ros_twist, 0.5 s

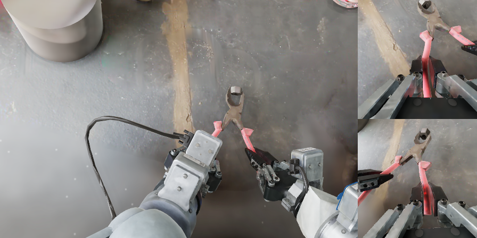R 401 -151 44, 53 43 -73, 42 -88 -22, 12. L 397 -69 38, 60 -31 -74, -27 -95 18, 11. Camera 286 73 689, 21 -12 -97, 20 -97 16

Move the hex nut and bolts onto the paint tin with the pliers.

right_twist: {linear: {x: 0.003, y: 0.009, z: 0.018}, angular: {x: 0.00, y: 0.00, z: 0.00}}
right_gripper: {position: 0.000}
left_twist: {linear: {x: 0.003, y: 0.010, z: 0.018}, angular: {x: 0.00, y: -0.01, z: 0.01}}
left_gripper: {position: 0.000}
